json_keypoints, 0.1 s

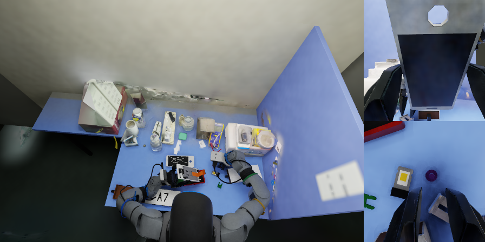R 309 -149 53, 4 34 -94, 99 -11 1, 24. L 211 24 195, 19 -84 51, -98 -21 1, 64. Camera 6 42 1026, 50 2 -87, 8 -100 2
{"right": {"points": [304.3, -189.1, 165.8, 287.6, -146.2, 52.8, 331.4, -150.9, 53.1]}, "left": {"points": [188.2, 124.8, 134.4, 170.0, 14.9, 195.7, 252.0, 32.7, 194.5]}}

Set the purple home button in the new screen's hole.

{"right": {"points": [304.1, -189.0, 165.7, 287.5, -146.1, 52.7, 331.4, -150.9, 53.1]}, "left": {"points": [189.0, 124.0, 137.6, 175.1, 16.2, 200.0, 246.0, 31.3, 199.9]}}
